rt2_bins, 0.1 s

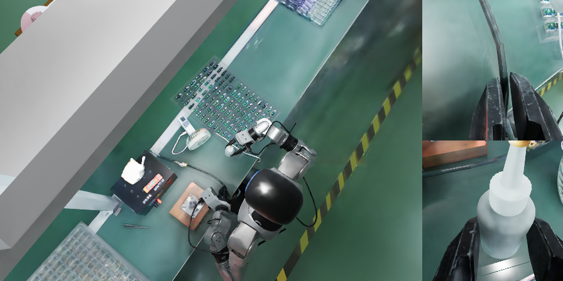R 206 -111 73, 35 83 -45, 92 -39 0, 32. L 144 20 45, 39 -69 -62, -29 -73 62, 5. Camera 115 142 1213, 15 -21 -97, -81 -59 0

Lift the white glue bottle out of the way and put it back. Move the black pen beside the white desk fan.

0 128 129 128 129 128 128 187 129 118 124 131 130 128 255
